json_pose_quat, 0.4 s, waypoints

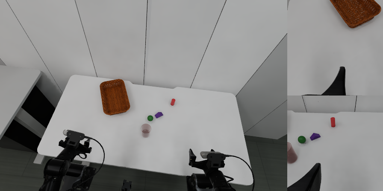R 111 -288 285, 85 10 -52, 7 -99 -7, 100. L 135 291 281, 74 -5 -67, -14 -99 -9, 59. Camera -122 -8 1079, 56 2 -83, 6 -100 2
{"right": {"position": [0.111, -0.288, 0.285], "rotation": [0.049, -0.871, -0.012, -0.489], "gripper": 0.100}, "left": {"position": [0.135, 0.291, 0.281], "rotation": [0.011, -0.911, 0.084, -0.404], "gripper": 0.059}}

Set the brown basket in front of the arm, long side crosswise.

{"left": {"position": [0.219, 0.261, 0.246], "rotation": [0.021, -0.939, 0.258, -0.225], "gripper": 0.058}}
